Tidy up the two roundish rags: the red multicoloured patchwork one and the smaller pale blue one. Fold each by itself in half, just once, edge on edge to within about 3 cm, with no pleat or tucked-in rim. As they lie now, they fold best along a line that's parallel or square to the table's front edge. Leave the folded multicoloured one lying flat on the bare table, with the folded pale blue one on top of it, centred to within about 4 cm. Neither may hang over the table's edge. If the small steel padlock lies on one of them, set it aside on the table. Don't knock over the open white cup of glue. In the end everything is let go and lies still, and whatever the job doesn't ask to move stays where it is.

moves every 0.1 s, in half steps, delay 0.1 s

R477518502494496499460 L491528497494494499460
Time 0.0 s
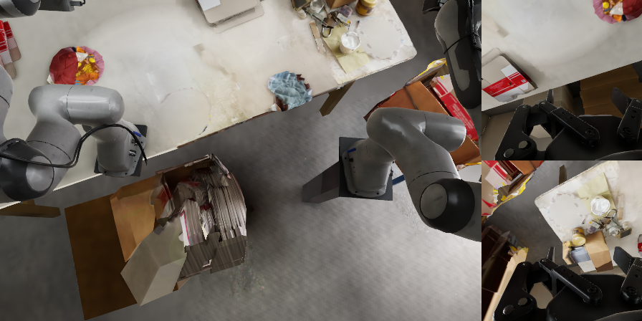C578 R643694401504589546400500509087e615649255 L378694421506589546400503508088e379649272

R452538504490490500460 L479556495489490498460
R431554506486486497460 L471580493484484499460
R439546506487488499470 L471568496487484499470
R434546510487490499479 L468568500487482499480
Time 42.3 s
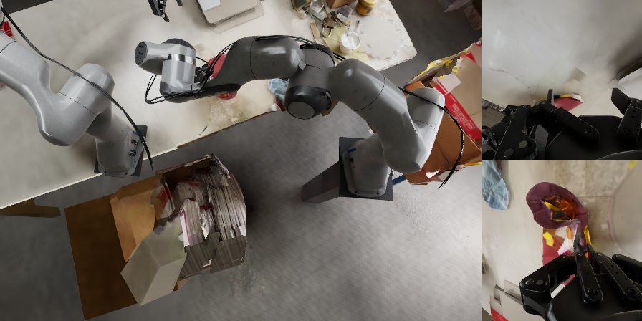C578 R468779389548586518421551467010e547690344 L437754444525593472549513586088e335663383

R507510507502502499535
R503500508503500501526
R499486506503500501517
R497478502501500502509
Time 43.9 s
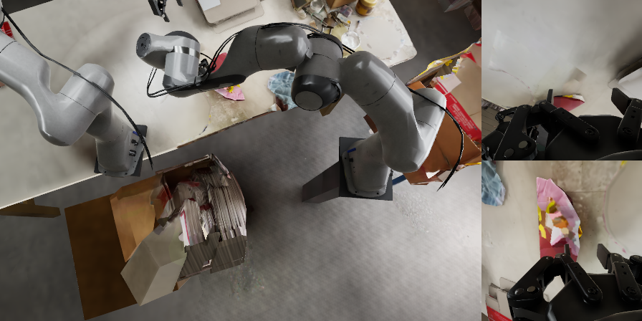C578 R466773390538591517416542465046e551679347 L437754444525593472549513586088e335663383

R572480506482502537500
R583492503482502537500
R584492502484502533500
R564490497489500522500
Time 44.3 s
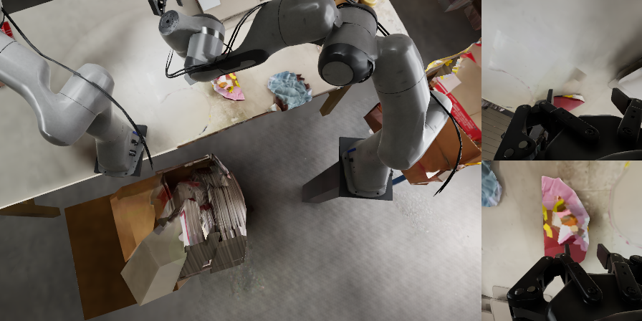C578 R473769393522597509410523464046e565660353 L437754444525593472549513586088e335663383

R550488495490498521500
R531488493492498520500
R524490496490498521500
R520490501491498518500
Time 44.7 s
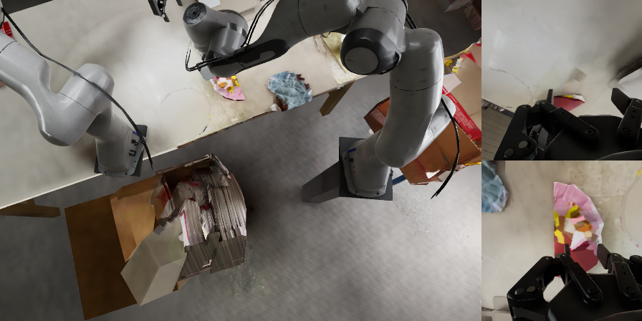C578 R481768393513599505408514464046e575650354 L437754444525593472548513586088e335663383

R516490506493498517500
R512488506493498517500
R509488506493498517500
R507488507491500516500
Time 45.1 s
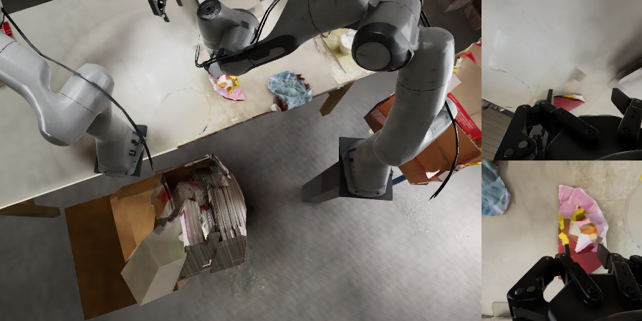C578 R485768394507600503407507463046e579646353 L437754444525593472548513586088e335663383

R502488506495500513500
R495490506495500511500
R488490504497498509500
R485492503497498507500
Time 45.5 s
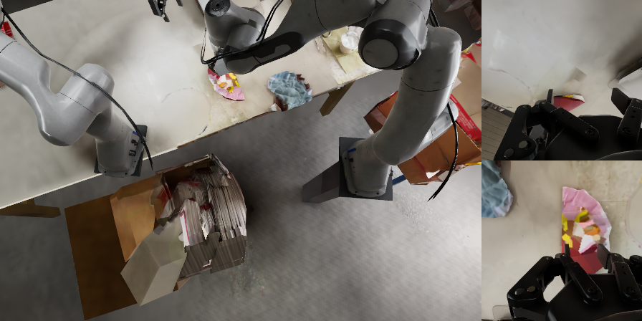C578 R488767394504600501407504463046e582644353 L437754444525593472548513586088e335663383

R483492504497498507500
R483492507497500507500
R486492507497500507500
R491494508
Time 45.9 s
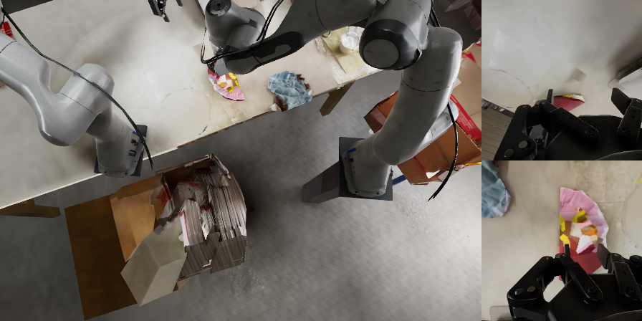C578 R486767393502600500407502463046e582644353 L437754444525593472548513586088e335663383

R495498506
R496500505
R497500502
R497500502
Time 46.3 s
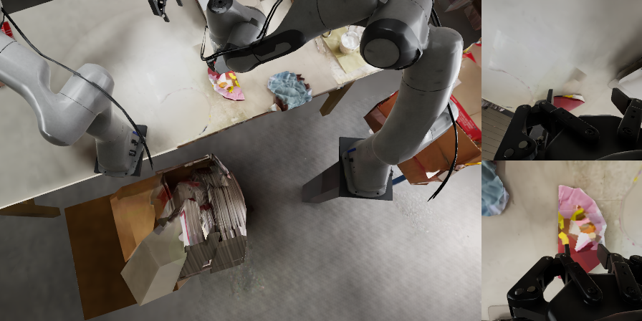C578 R486766394500600500407500463046e583643353 L437754444525593472548513586088e335663383

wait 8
R521508502499516498500
R542514505499532498500
R562518505502546499500
R574518505502554499500
R582512502503556501500
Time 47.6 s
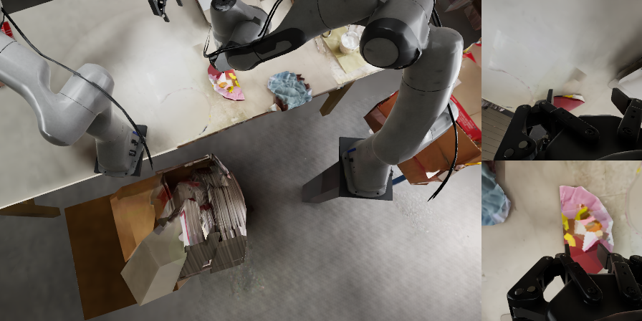C578 R490768396501600498403500476046e584643353 L437754444525593472548513586088e335663383

R587506498504558499500
R589504499504558499500
R590504496504558499500
R590504496504558502500
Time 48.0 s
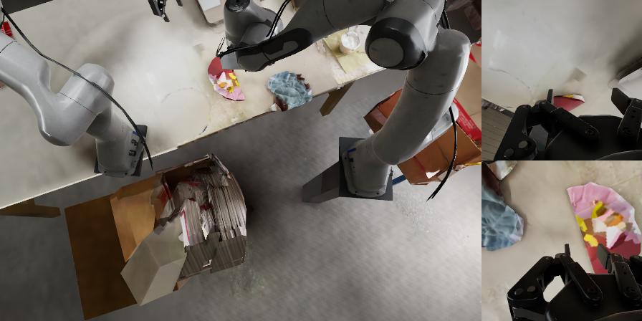C578 R498771398501600498400501500046e586641352 L437754444525593472548513586088e335663383

R588506497504560502500
R590506496503560501500
R590506496504558499500
R587506496504558499500
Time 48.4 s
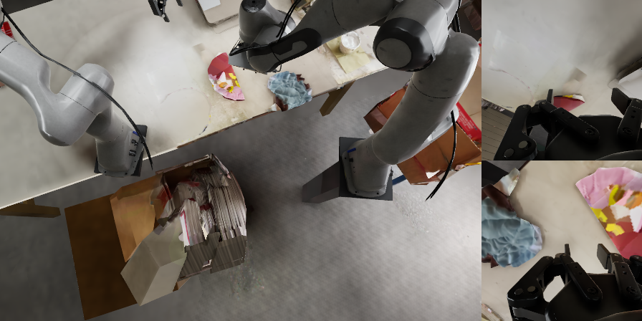C578 R511774400501600498405501532046e590637349 L437754444525593472548513586088e335663383

R587508496503558501500
R586508494503558501500
R587508496503558501500
R586508494504560502500
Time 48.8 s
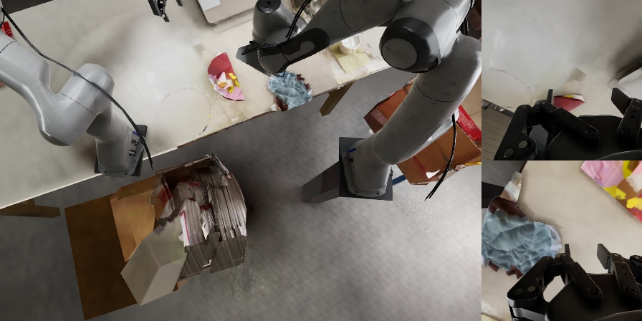C578 R520776401501600498416502554046e593635348 L437754444525593472548513586088e335663383

R584508495504560502500
R585508492503558501500
R585506492503558501500
R579510494503558501500
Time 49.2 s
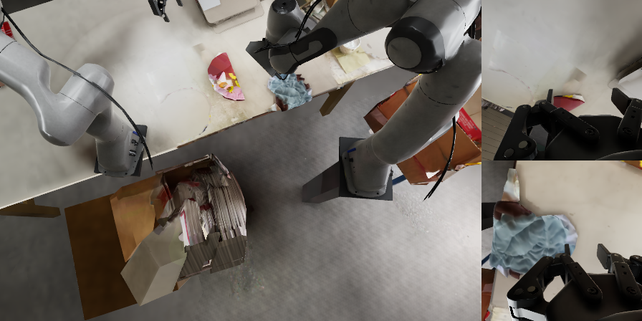C578 R533779403500600498437502578046e596633346 L437754444525593472548513586088e335663383

R573514493503558501500
R554508490503542501500
R535518488503526501500
R521524485503514501500
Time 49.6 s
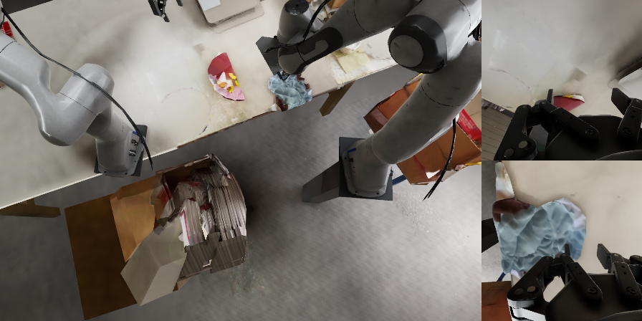C578 R541782404500600498458502591046e597633346 L437754444525593472548513586088e335663383

R517528486503510501500
R514532488503506501500
R512532489
R510530490
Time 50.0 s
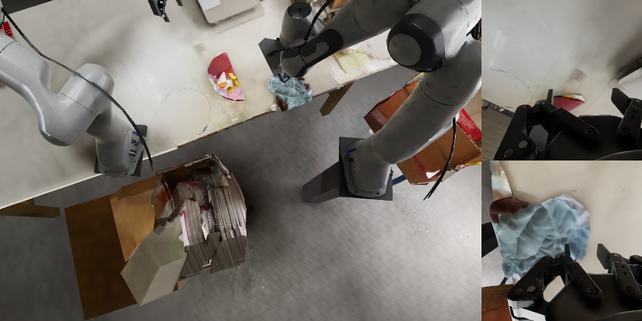C578 R543784403500600499461501592046e597633347 L437754444525593472548513586088e335663383

R509528492
R509528492
R509526492
R507522493
